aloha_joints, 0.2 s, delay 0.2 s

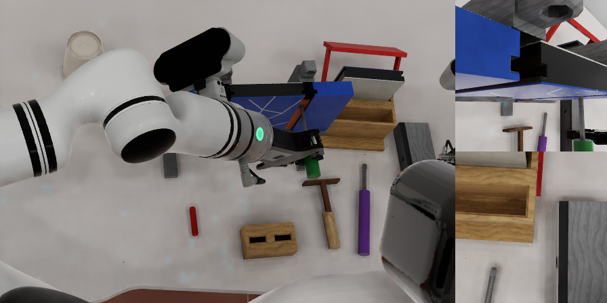R joints 39 71 31 85 74 -57 -139, 289 -297 40, 1 0 -100, 0 -100 0, 62. L joints -37 -89 138 107 -58 -39 -74, 280 -50 179, 17 -69 -70, 2 -71 70, 17. Camera -2 201 860, 38 -20 -90, -8 -98 18
[-0.646, -1.559, 2.403, 1.862, -1.011, -0.688, -1.291, 0.27, 0.687, 1.239, 0.541, 1.476, 1.288, -1.002, -2.417, 0.99]

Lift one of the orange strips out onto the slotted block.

[-0.646, -1.559, 2.403, 1.861, -1.012, -0.687, -1.290, 0.00, 0.695, 1.202, 0.555, 1.519, 1.307, -1.025, -2.405, 1.00]
